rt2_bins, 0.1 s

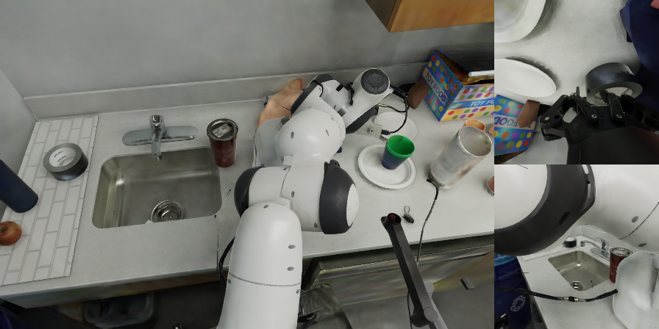R 655 -611 37, 46 -32 -83, 57 82 0, 52. Camera 15 -5 824, 56 -19 -80, -33 -94 0

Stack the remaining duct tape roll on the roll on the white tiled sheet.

0 128 128 128 128 128 128 103
